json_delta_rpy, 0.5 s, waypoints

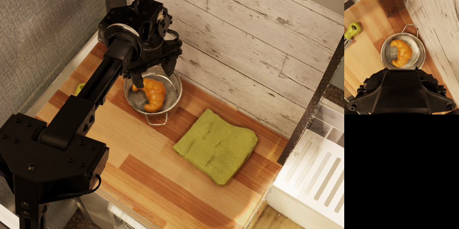R 374 83 102, 1 0 -100, 87 -50 0, 40. Camera 39 -180 863, 35 23 -91, 56 -83 0

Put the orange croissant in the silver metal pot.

{"arm": {"position": {"x": -14.1, "y": -3.0, "z": 5.8}, "rotation": {"roll": 0.5, "pitch": -0.7, "yaw": -0.2}, "grip": 0.81}}
